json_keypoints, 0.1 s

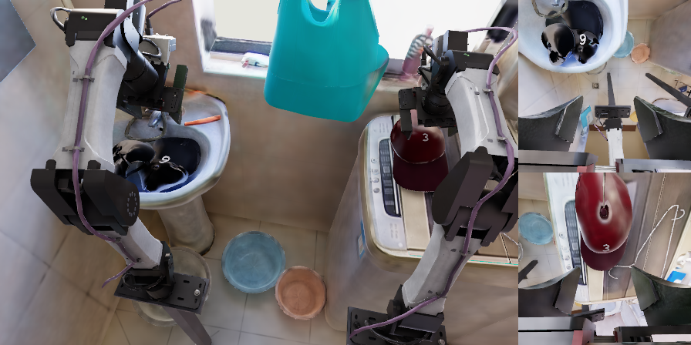R 427 -300 698, 44 -19 -88, 6 -97 24, 87. L 274 309 789, 44 -1 -90, -1 -100 1, 87. Camera -200 -7 1288, 58 12 -80, 19 -98 0
{"right": {"points": [373.8, -277.1, 803.4, 423.4, -248.0, 685.2, 429.6, -351.7, 710.8]}, "left": {"points": [221.1, 310.2, 897.2, 273.4, 255.1, 790.0, 273.9, 362.1, 788.6]}}

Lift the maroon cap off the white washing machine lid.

{"right": {"points": [378.8, -275.5, 804.7, 431.2, -248.9, 687.2, 435.1, -352.4, 714.3]}}
